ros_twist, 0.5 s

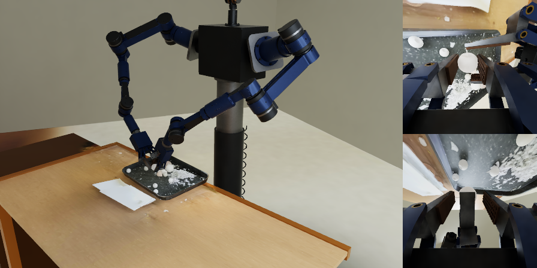R 377 -93 118, -2 75 -66, -100 -3 -1, 49. L 381 -82 113, 1 -57 -82, -11 -82 57, 31. Base. Camera 1229 1228 846, -62 -71 -34, -75 66 0

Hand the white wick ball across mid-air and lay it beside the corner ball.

right_twist: {linear: {x: -0.001, y: 0.008, z: -0.006}, angular: {x: 0.00, y: 0.00, z: 0.00}}
right_gripper: {position: 0.049}
left_twist: {linear: {x: 0.000, y: 0.000, z: 0.000}, angular: {x: 0.00, y: 0.00, z: 0.00}}
left_gripper: {position: 0.024}
cmd_vel: {linear: {x: 0.000, y: 0.000}, angular: {z: 0.000}}
